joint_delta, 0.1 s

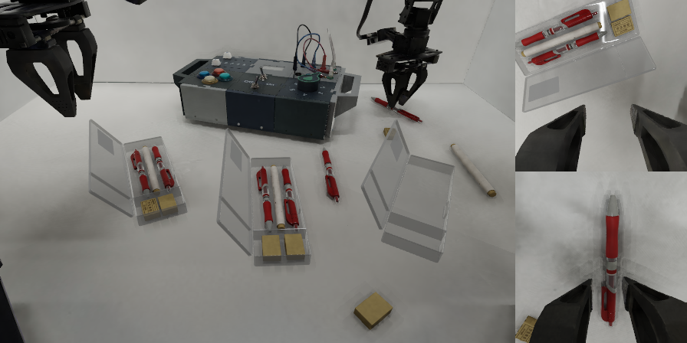R joints -2 53 -32 -2 69 -28, 553 -310 27, -2 0 -100, 46 -89 -1, 27. L joints -14 -13 42 1 59 72, 247 231 172, 1 0 -100, -100 -4 -1, 40. Camera -104 13 312, 81 0 -59, -1 -100 0

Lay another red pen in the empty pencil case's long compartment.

R498510488500492501501 L500500500500500500499
